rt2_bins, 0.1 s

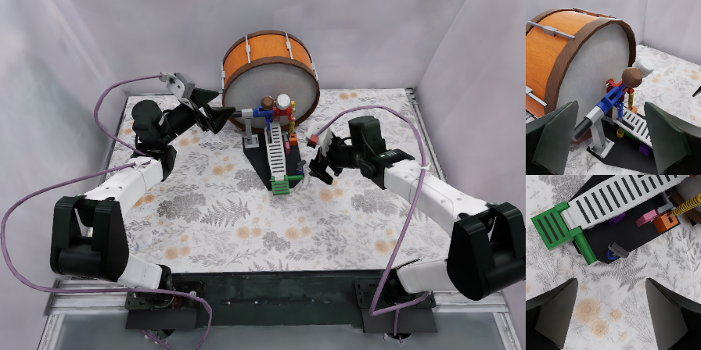R 338 -115 145, 45 68 -57, 89 -39 23, 70. L 424 139 301, 65 -75 13, -76 -65 1, 69. Camera -126 23 853, 51 2 -86, 0 -100 -2

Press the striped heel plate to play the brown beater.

0 131 122 130 142 126 125 55 128 128 128 128 128 128 54
